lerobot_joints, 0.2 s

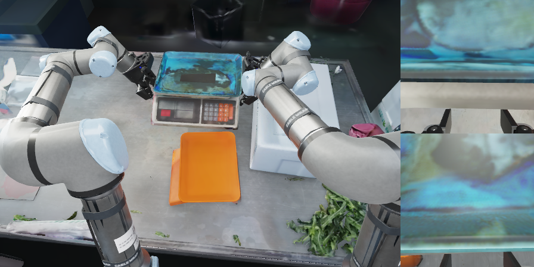R joints -77 -116 -82 -63 119 -71, 681 -156 221, 3 50 -86, 100 -8 -1, 59. L joints -78 -121 -70 -88 61 108, 703 187 220, -4 -51 -86, -100 7 1, 58. Camera 2 -32 956, 56 4 -83, 3 -100 -3
{"right_j1.pos": -77.4, "right_j2.pos": -116.4, "right_j3.pos": -82.0, "right_j4.pos": -62.6, "right_j5.pos": 118.8, "right_j6.pos": -70.7, "right_grip.pos": 67, "left_j1.pos": -77.6, "left_j2.pos": -121.0, "left_j3.pos": -70.3, "left_j4.pos": -88.4, "left_j5.pos": 61.0, "left_j6.pos": 108.1, "left_grip.pos": 66}

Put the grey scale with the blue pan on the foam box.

{"right_j1.pos": -78.7, "right_j2.pos": -116.7, "right_j3.pos": -80.5, "right_j4.pos": -64.0, "right_j5.pos": 119.7, "right_j6.pos": -72.6, "right_grip.pos": 67, "left_j1.pos": -79.5, "left_j2.pos": -121.8, "left_j3.pos": -68.7, "left_j4.pos": -88.2, "left_j5.pos": 60.0, "left_j6.pos": 106.4, "left_grip.pos": 67}
